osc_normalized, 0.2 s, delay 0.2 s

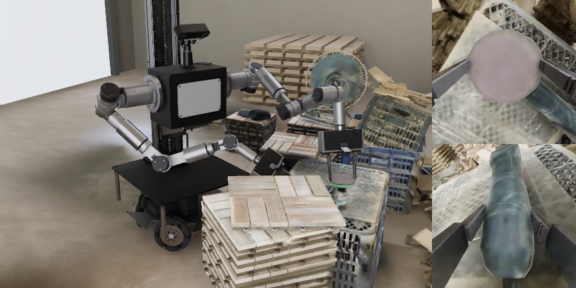R 570 182 416, 70 50 -50, 37 -86 -35, 50. L 737 253 499, 28 -13 -95, -44 -90 -1, 88. Base. Camera 1622 -979 1153, -76 56 -34, 59 81 0

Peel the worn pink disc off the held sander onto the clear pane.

[0.000, 0.000, 0.000, 0.000, 0.000, 0.000, 0.81, 0.001, 0.007, 0.072, 0.000, 0.000, 0.000, -0.66, 0.000, 0.000, 0.000]
